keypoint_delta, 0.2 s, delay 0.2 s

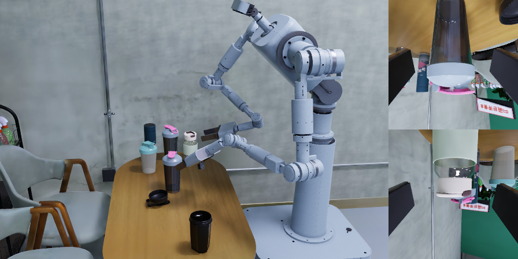R 61 829 2174, -94 29 18, -19 0 -98, 88. L -43 819 1767, -60 61 51, -65 0 -76, 88. Camera 985, 0 34 94, 100 0 0

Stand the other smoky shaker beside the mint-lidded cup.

R492510481495503491504501489 L500500500
